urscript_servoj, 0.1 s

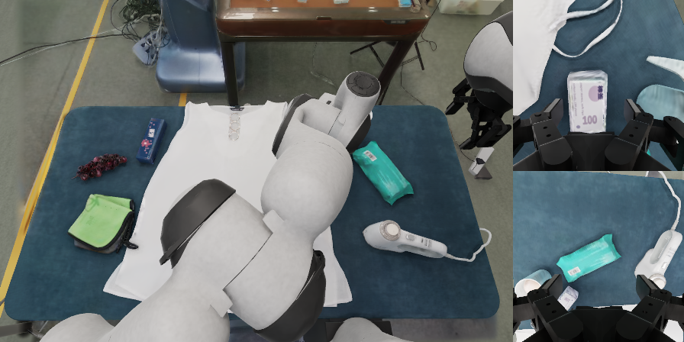R joints -6 -7 -16 -123 -3 114 24, 466 -444 306, -5 -1 -100, -100 -2 5, 85. L joints -56 50 19 -83 -19 138 -129, 575 -245 60, 13 -8 -99, 78 -60 15, 70. Camera 151 3 837, 39 0 -92, -2 -100 -1
servoj([-0.1040, -0.1153, -0.2710, -2.1446, -0.0590, 1.9912, 0.4212]) # right
rq_move(0) # right
servoj([-0.9799, 0.8695, 0.3339, -1.4468, -0.3286, 2.4167, -2.2488]) # left
rq_move(44) # left

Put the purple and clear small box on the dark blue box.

servoj([-0.9620, 0.8825, 0.3007, -1.4910, -0.3582, 2.4939, -2.2036]) # left
rq_move(45) # left
